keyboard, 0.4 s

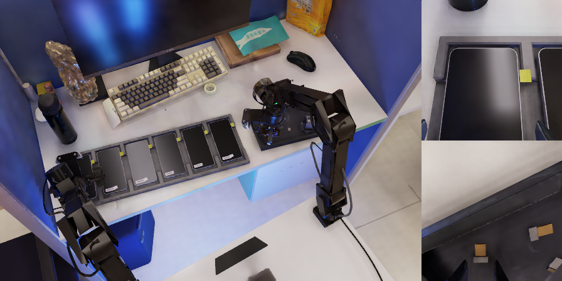R 196 1185 742, -1 100 2, 18 -2 98, 22. L -429 1165 569, -21 69 69, 96 1 29, 86. Camera 1209, -1 86 52, 100 1 0

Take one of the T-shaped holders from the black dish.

R> d1 f2
